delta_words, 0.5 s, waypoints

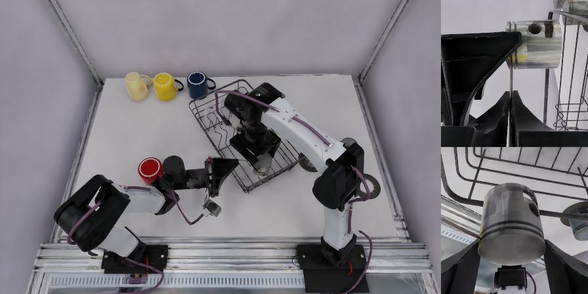R 101 762 399, 2 100 0, 75 -2 67, 59. L 19 762 386, 100 1 8, -2 100 4, 2. Camera 954, -3 86 51, 100 3 0

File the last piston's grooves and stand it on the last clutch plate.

R left 1 away 2 ccw 25 close 41 L left 3 down 1 away 3 tipaway 1 ccw 1 close 2
